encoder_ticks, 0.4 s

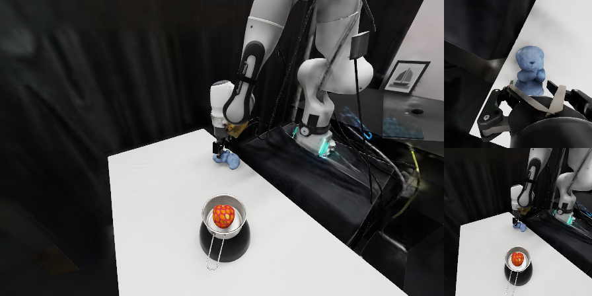R joints -3 18 -22 -149 27 165 11, 362 -209 52, -1 0 -100, 86 51 -1, 84. Camera 713 357 540, -43 -70 -56, -85 53 -2
2018,2256,1802,352,2352,3922,2171,84

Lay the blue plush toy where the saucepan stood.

1978,2300,1855,372,2403,3947,2141,84
